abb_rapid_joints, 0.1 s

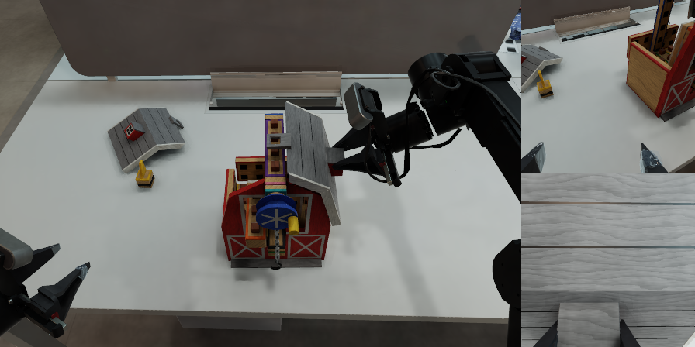R joints 7 126 129 -82 -56 -78, 427 -105 229, 0 84 -54, 100 0 0, 34. L joints 34 39 33 -28 57 31, 245 297 216, 84 -45 -31, -47 -88 0, 60. Camera -1 -1 701, 64 4 -77, 2 -100 -3
T_ROB_R: MoveAbsJ [6.8,125.6,129.1,-81.9,-56.4,-77.5], vmax, fine, tool0;
T_ROB_R: g_MoveTo 34.1;
T_ROB_L: MoveAbsJ [34.3,39.3,32.9,-28.4,57.4,30.7], vmax, fine, tool0;
T_ROB_L: g_MoveTo 59.6;

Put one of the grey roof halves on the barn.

T_ROB_R: MoveAbsJ [6.9,127.6,130.6,-82.7,-56.0,-78.4], vmax, fine, tool0;
T_ROB_R: g_MoveTo 0.0;
T_ROB_L: g_MoveTo 60.3;
